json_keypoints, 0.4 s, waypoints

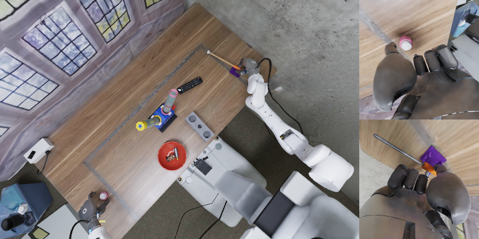R 470 -544 50, 23 0 -97, -17 98 -4, 15, tips -44 -149 233, -42 -174 233, -17 -140 135, 2 -140 134, 18 -144 125. L 539 555 52, 0 0 -100, 93 37 0, 67, tips -69 126 230, -68 206 229, -28 144 137, -6 147 132, 11 152 128. Camera 395 82 1123, 11 -13 -98, -74 -68 0
{"right": {"points": [442.8, -543.5, 166.5, 472.9, -560.8, 50.3, 466.9, -526.3, 48.9], "thumb": [-43.8, -148.7, 233.3], "index": [-42.4, -173.5, 233.1], "middle": [-16.7, -140.0, 135.4], "ring": [2.3, -140.3, 134.3], "little": [17.9, -144.4, 124.9]}, "left": {"points": [539.5, 554.3, 171.8, 579.6, 570.6, 51.6, 498.3, 538.7, 51.9], "thumb": [-69.3, 126.1, 229.8], "index": [-67.7, 205.7, 229.3], "middle": [-27.5, 143.7, 136.6], "ring": [-6.1, 147.5, 132.2], "little": [11.1, 152.0, 127.8]}}

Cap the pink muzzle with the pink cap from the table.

{"right": {"points": [441.9, -544.8, 151.4, 472.1, -555.0, 35.3, 468.9, -535.3, 34.5], "thumb": [-44.0, -148.4, 233.5], "index": [-42.3, -173.2, 233.0], "ring": [2.3, -140.3, 134.5], "little": [17.9, -144.5, 124.8]}, "left": {"points": [541.0, 552.0, 144.6, 582.1, 568.8, 24.5, 498.7, 536.0, 24.8], "index": [-67.6, 205.5, 229.3], "little": [11.2, 151.8, 127.9]}}
